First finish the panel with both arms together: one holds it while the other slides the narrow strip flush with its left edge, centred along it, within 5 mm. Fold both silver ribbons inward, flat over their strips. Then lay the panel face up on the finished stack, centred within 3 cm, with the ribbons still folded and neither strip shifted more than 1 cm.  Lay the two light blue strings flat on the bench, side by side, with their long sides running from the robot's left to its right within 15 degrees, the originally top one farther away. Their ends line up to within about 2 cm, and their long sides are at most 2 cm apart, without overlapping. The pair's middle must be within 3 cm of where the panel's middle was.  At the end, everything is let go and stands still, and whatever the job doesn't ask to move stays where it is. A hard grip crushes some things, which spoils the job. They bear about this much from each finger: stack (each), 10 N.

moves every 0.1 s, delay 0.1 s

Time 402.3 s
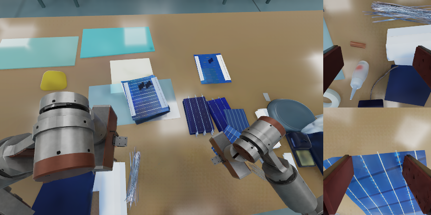C564 R573670276522597510457500590050e618627226 L468633276501600501504501400071e405599246

R489500499500508500500
R488500498500508500500
R488500498500508500500
R489500499500507500500
R493501500500504500500
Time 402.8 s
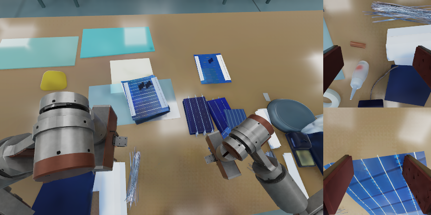C564 R568670275523597508470500595050e612626226 L468633276501600501504501400071e405599246

R493501500499504500500
R492500500499505500500e496496506
R493500500500504500500e498496506
R494500500500504500500
R494500500500504500500
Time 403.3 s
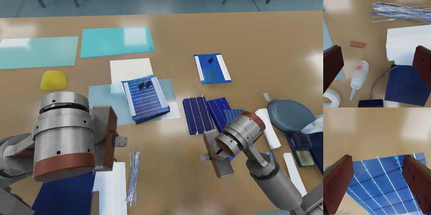C564 R564670275524597505480500598050e608624227 L468633276501600501504501400071e405599246

R493500500500504501500
R495500500500503501500
R496500500500503500500
R495501500
R495501500500502500500e501496507
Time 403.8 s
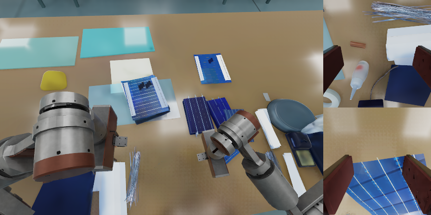C564 R561670275524597504485500599050e605623227 L468633276501600501504501400071e405599246

R496500500e503496508
R498500500500502500500
R498501501
R498501501
R498500500500501500500
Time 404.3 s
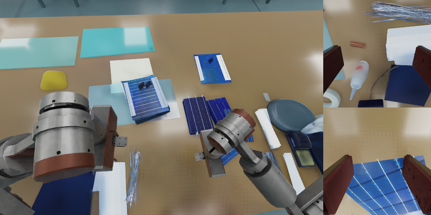C564 R559670275524597503488500599050e605622229 L468633276501600501504501400071e405599246

R498500500
R497501500500502500500e502497506
R497501500e503496507
R498500500
R498500500500501500500
